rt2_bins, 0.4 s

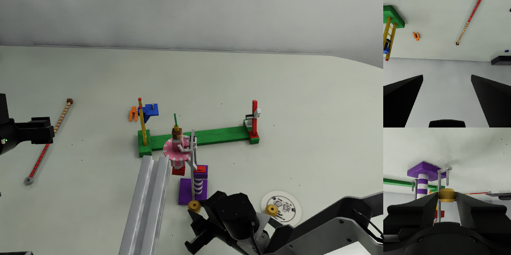R 202 -22 68, 59 61 -53, -73 68 -3, 30. L 259 325 259, 81 10 -58, -13 99 -1, 75. Camera -122 -37 708, 66 5 -75, 8 -100 0

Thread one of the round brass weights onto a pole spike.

0 129 129 125 128 128 128 255 128 128 128 128 128 128 33
